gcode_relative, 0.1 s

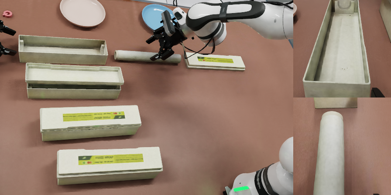R 621 -246 50, 0 57 -82, 100 2 1, 88. L 607 276 49, 7 -87 -49, -100 -8 0, 89. Camera -113 183 892, 48 -36 -80, -17 -93 32

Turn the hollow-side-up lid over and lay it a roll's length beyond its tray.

T1 G91 G1 X-2.2 Y5.3 Z13.3 A-0.4 B0.3 C-0.1 S89.0
T2 G91 G1 X-12.0 Y4.3 Z3.6 A-0.1 B-0.1 C-0.3 S89.0
